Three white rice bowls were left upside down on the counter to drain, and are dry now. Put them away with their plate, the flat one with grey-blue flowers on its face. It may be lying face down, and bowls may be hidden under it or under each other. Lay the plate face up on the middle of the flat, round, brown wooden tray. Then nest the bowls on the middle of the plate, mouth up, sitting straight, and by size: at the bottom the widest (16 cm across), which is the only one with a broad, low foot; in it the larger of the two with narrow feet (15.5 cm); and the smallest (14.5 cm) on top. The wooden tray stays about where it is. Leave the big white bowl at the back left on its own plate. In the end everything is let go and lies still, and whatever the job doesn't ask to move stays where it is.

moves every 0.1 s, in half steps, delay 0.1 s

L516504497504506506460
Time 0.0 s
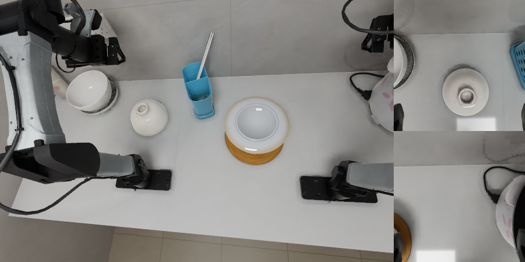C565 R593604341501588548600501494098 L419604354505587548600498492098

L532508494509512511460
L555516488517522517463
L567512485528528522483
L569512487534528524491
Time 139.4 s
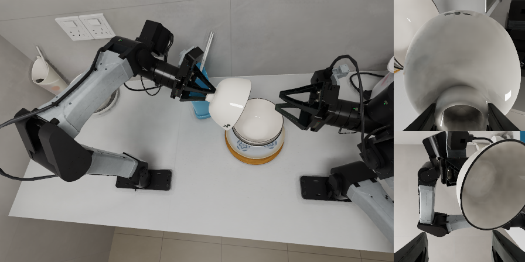C565 R529605310406498534499600504055 L491615325587540471538408488041

R471474516505502516500 L507440491504508472490
R479480519505506514500 L505442492506508474490
R487482515507506512500 L505444492506508474490
R495484510507504510500 L503450490504506476490
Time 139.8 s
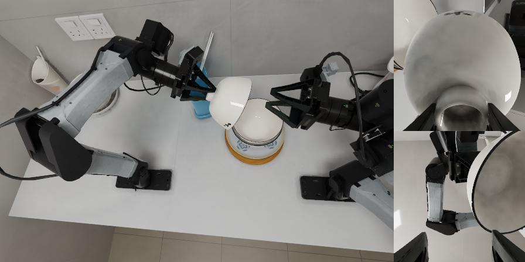C565 R525602311406493532493600502055 L491614325587539471538408489041

R499490508507504508500 L503456490503506480490
R498492504506502506500 L501462490503506482490
R498494500504500506500 L499466488503504486490
R498496500504498506500 L499468488503504486490
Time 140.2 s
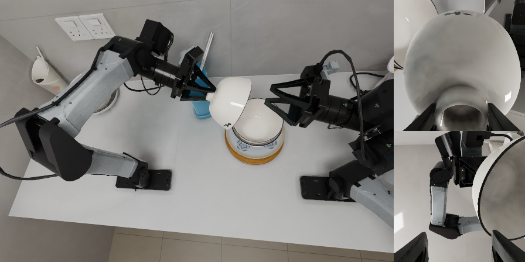C565 R525601312406491534492600503055 L491615325587539471538408490041

R498496498504498504500 L499468490503504486490
R498496498506498504500 L499466490503504484490
R498498498506498504500 L501464490505506484490
R498498498506498504500 L501464490505506484490
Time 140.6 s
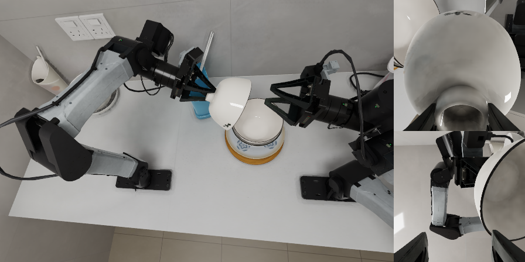C565 R525601312407491534491600503055 L491615324587540471539408491041

R498498498506498504500 L501464490505506484490
R498498498506498504500 L501464492507506481490
R498498498506498504500 L501464492507506481490
R498496498504498504500 L502464494507506481490
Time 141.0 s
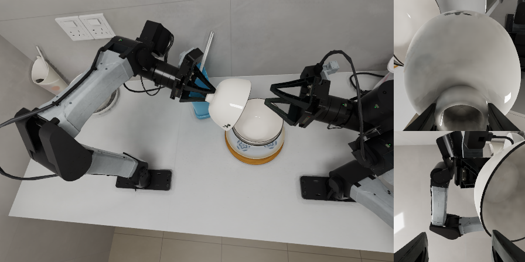C565 R525601312407490534491600504055 L491615324587540470540409492041

R498492498 L504464494507506481490
R498494498 L504464494507506481490
R498496498 L504464494507506481490
L504464494507506481490
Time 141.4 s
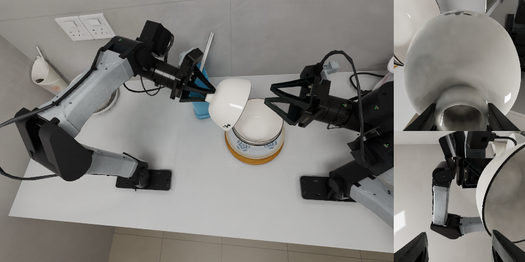C565 R525600312407489534490599505055 L491615324587540470540409492041

L504464494507506481490
L502464494507506481490
L504464494507504481490
L504466494505504484490
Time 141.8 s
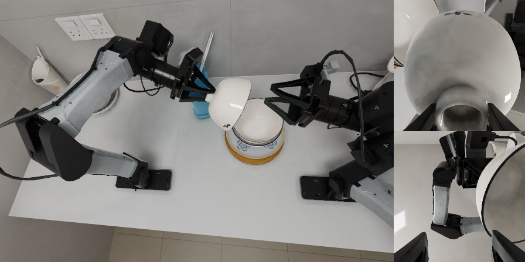C565 R525600312407489534490599505055 L491615324587539470539408491041

L503468492505504486490
L501470492503504488490
L501472492503504488490
L501472492503504488490
L501472492501504488490
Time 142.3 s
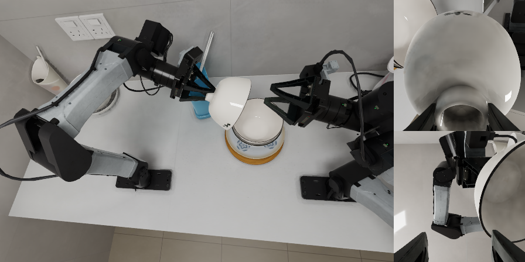C565 R524600312407488534489599505055 L491614324587539471537408490041

L501472492501504488490
R480506507 L501472492501504488490
R465508514500498502500 L501472492501504488490
R460510523 L501472492501502488490
R468502528502508504500 L501472492501502488490
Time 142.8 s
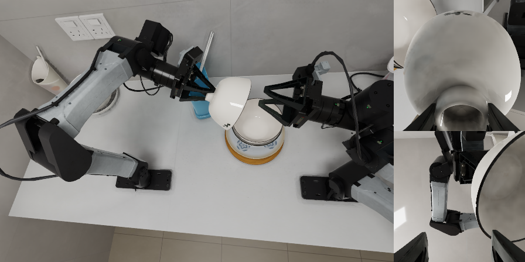C565 R520602312405490529490599503055 L491614324587538470537408489041

R478490526506510506500 L502474494501502490490
R483484521508510505500 L502478496501502492490
R489482519508510505500 L502482496501502492490
R495482514508510505500 L502482496501502492490
